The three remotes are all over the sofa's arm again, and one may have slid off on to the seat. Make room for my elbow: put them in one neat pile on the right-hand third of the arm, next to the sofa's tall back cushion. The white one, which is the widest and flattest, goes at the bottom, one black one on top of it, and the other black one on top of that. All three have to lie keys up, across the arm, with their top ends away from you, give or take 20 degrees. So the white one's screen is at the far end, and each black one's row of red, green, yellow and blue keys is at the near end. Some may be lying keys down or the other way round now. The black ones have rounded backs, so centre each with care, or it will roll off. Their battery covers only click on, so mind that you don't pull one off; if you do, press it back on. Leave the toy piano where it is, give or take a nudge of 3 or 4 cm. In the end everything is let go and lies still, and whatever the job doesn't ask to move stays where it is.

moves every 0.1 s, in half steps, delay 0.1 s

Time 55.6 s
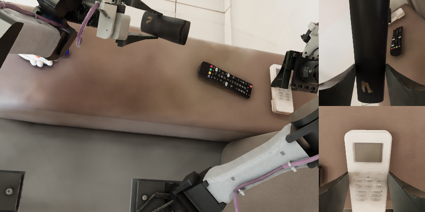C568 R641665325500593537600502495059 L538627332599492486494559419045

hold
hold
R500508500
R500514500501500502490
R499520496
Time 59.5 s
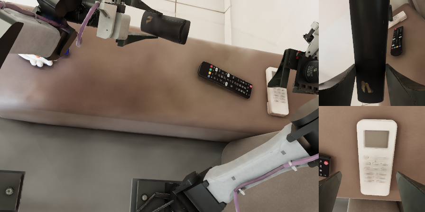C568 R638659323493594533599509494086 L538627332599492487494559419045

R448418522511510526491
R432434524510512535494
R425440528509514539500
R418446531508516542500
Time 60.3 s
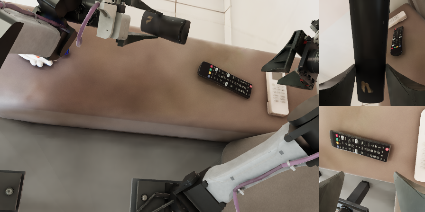C568 R617644324461586534586547481078 L538627332599492487494559419045

R410464527494518549500
R409466525489518548500
R409468524486516550500
R407472520482516551500
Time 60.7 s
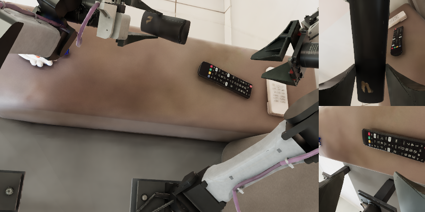C568 R604639326445576534571564472078 L538627332599492487494559419045

R407476520478518552500
R409482517474518554500
R405482514472518554500
R407482513470516553500
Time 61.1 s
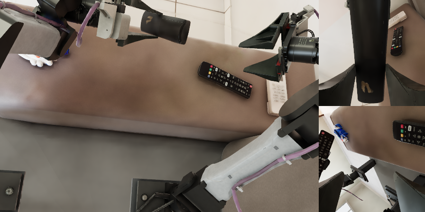C568 R591634328431565532552575460078 L538627332599492487494559419045

R407478512467516552500
R409476513467516550500
R411474512466516548500
R413470511464516549500
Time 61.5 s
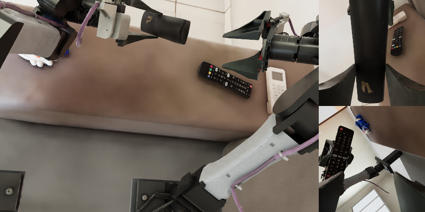C568 R576632329418550528528577443078 L538627332599492487494559419045

R415466513465516546500
R440470510476512534500
R446468510478510529500
R451468511480510526500
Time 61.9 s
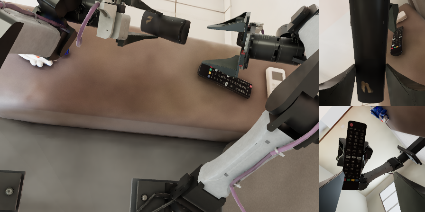C568 R566630330411538525510571430078 L538627332599492487494559419045

R448470508479508524500
R458470506486508520500
R466470506491506516500
R470470506492506513500
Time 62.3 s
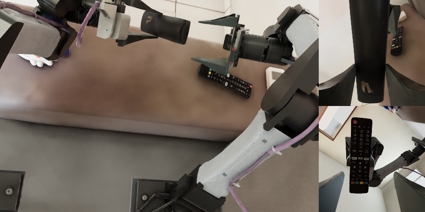C568 R560629331408531525500563422078 L538627332599492487494559419045

R472474505491504512500
R472476504491504512500
R473476503493504511500
R473476503493502511500
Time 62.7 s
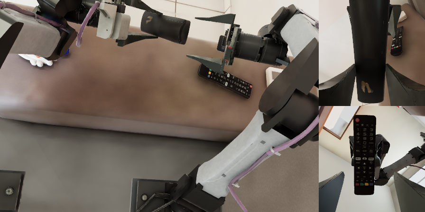C568 R557628331407528525496559419078 L538627332599492487494559419045

R473476503493502511500
R480480503498502507500
R485482501
R490482501
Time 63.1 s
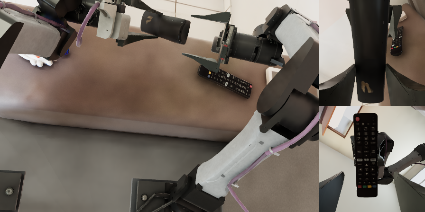C568 R555627332407525525493556417078 L538627332599492487494559419045

R492482501
R492484501
R492484501
R494486500
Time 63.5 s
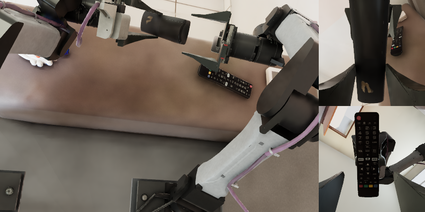C568 R554626332407525526492555417078 L538627332599492487494559419045

R496492499
hold
hold
hold
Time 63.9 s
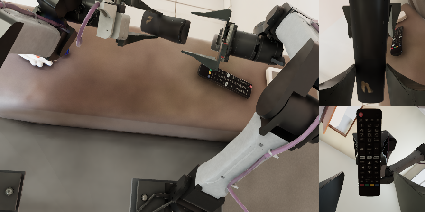C568 R554625332406524526492556418078 L538627332599492487494559419045

hold
R480496498
R466494499
R465490497
R469488496491504505500
R476492498491506505500
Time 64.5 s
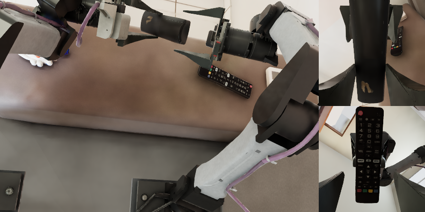C568 R549624332407525526494560421078 L538627332599492487494559419045

R475492496489504504500
R478490497487502505500
R487494498489502504500
R489498500491502503500
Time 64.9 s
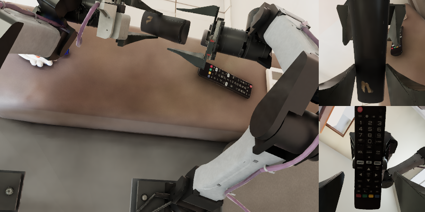C568 R545623331407525526493559420078 L538627332599492487494559419045

R489498498492502503500
R484496497494502502500
R484496497494502502500
R491498499492502503500
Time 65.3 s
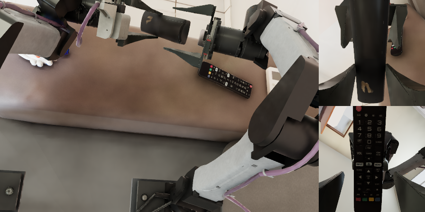C568 R543622331407525527493559420078 L538627332599492487494559419045

R496500499492502503500
R500504500494502502500
hold
hold
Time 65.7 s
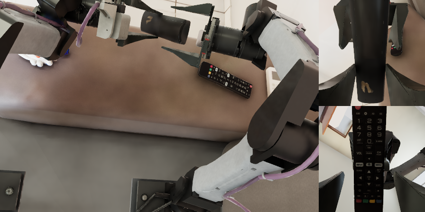C568 R542622331407525527491557418078 L538627332599492487494559419045

hold
hold
hold
hold
R500500500500500500460
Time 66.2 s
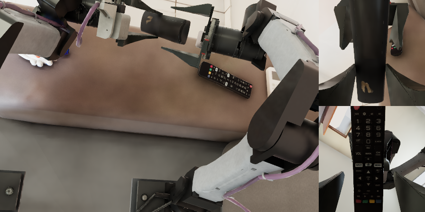C568 R542622331407524527491556418078 L538627332599492487494559419045

R500500500500500500460
R500500500500500500460
R500500500500500500460
R500500500500500500460
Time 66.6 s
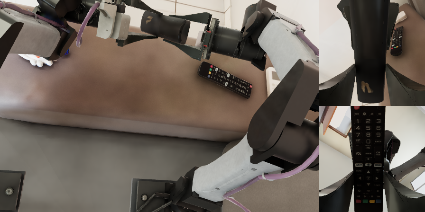C568 R542622331407524527491556418045 L538627332599492487494559419045

R500500500500500500460
R503502501 L500498500500500500531
R504502501 L497498499500500500531
R522506503 L484494497500500500526
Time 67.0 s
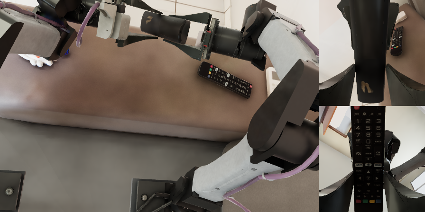C568 R542622331407524527491556418045 L538627332599492487494559419061

R541512507 L471492495
R565520515509498495490 L454488491
R584528523518498490490 L445482481
R590536515529490475490 L447474476
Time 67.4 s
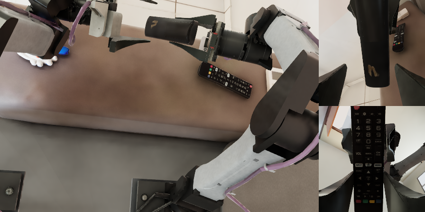C568 R547622330406523525489549414045 L533628334599491489496560420075

R591540504537484461490 L453470474498506501500
R592544495538480453490 L471480476496506501500
R592546489535478448490 L484488478494506502500
R593550487528476448490 L493490481494506502500
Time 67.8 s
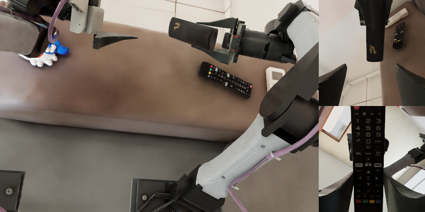C568 R560625331409533526501562422045 L527625333599491488496560420075

R593552487525476449490 L496490482496504501500
R597552485522476448490 L497488484
R596552483520478448490 L495488485
R598548483520478448490 L496490489
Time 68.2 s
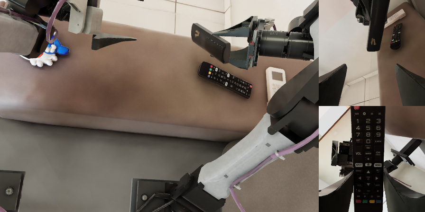C568 R572629329418551524524570433045 L526625332599491487495560420075

R600548482518478449490 L498496494
R603548485520478448490
R603548485518478449490
R605546484518478449490
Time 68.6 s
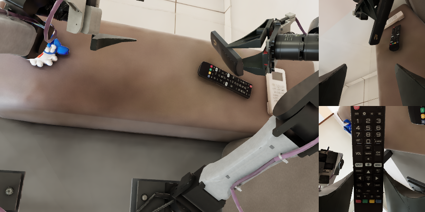C568 R584634327429567525545569443045 L526624331599492486494559420075

R605542484518478449490
R605538484518480449490
R606534482520480448490
R603528481520480448490
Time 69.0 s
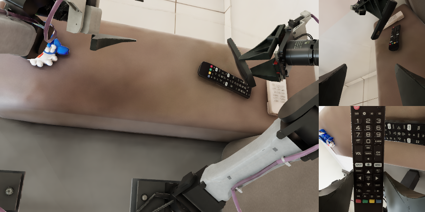C568 R597641326444578528565562456045 L526624331599492486494559419075

R600524476518480449490
R596520471516480450490
R596522471516480450490
R595522469514480450490
